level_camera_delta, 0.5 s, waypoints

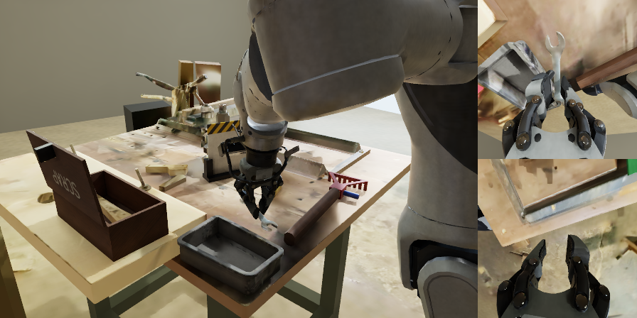R 383 229 1267, -36 91 -21, -50 0 87, 33. L 38 356 625, -5 99 13, 93 0 36, 10. Camera 427, 0 37 93, 100 0 0

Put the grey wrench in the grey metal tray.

R500500500500500500501 L465504450500481500490
